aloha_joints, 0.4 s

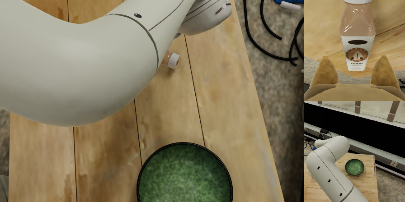R joints 44 62 0 61 35 62 70, 602 318 57, -37 33 -87, -66 -75 0, 116. Camera 520 -122 792, 9 34 -93, 96 -27 0
[0.771, 1.085, 0.006, 1.058, 0.607, 1.081, 1.227, 0.78]

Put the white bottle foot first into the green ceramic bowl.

[0.804, 1.101, -0.032, 1.098, 0.662, 1.045, 1.185, 0.77]
